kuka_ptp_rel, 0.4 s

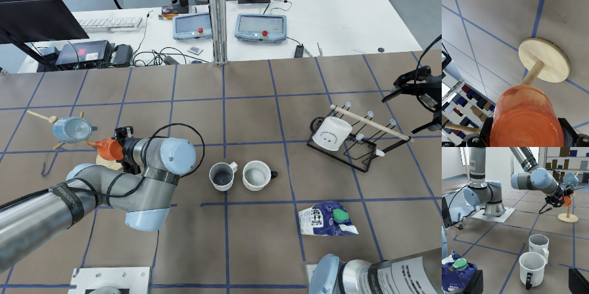R joints 51 -68 76 -31 -61 -170, 451 -395 333, -33 88 -33, 94 35 1, 87. L joints -107 -101 -128 -34 148 56, 464 332 180, 31 80 -51, -82 -6 -58, 69. Camera 224 -15 697, 41 4 -91, -2 -100 -5

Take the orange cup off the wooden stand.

R: GRIP(87.5)
L: PTP_REL {A1 -1.30, A2 12.27, A3 0.59, A4 -3.05, A5 -19.34, A6 -0.82}
L: GRIP(28.3)
